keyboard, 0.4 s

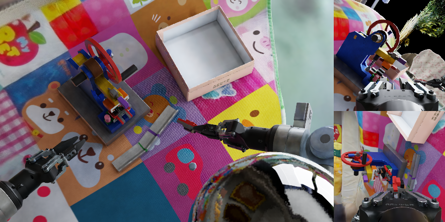R 71 972 363, -84 45 31, 42 89 -16, 10. L -198 960 330, 66 24 71, 68 -59 -43, 28. Camera 1113, 0 92 39, 100 0 0

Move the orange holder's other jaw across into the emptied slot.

R> d1 f9 w11 k1 l1 x10 L> d25 f7 w9 k4 q7 l12 z2
